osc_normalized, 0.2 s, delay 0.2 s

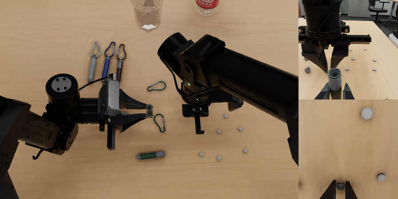R 293 -65 12, 0 0 -100, -100 0 0, 7. L 265 41 75, 0 -100 -9, -100 0 1, 13. Camera 0 2 864, 35 4 -94, -2 -100 -5

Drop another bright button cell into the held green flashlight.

[-0.015, 0.017, 0.164, -0.004, 0.005, 0.000, 1.00, 0.000, 0.000, 0.000, 0.000, 0.000, 0.000, 1.00]
